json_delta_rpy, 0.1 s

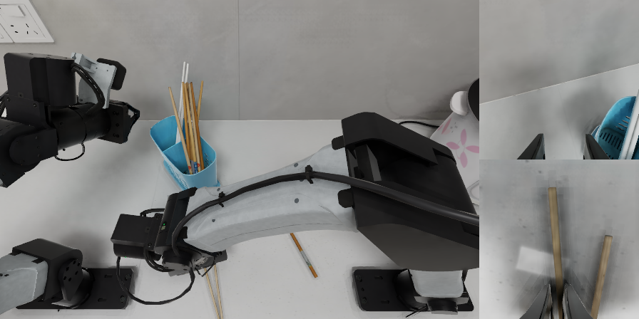R 69 89 14, 19 6 -98, 28 -96 0, 11. L 295 229 186, 78 -21 -59, -26 -96 0, 28. Camera -81 1 572, 56 1 -83, 1 -100 -1

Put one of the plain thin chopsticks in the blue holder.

{"right": {"position": {"x": 0.3, "y": 0.2, "z": 0.0}, "grip": 0.02}, "left": {"grip": 0.29}}
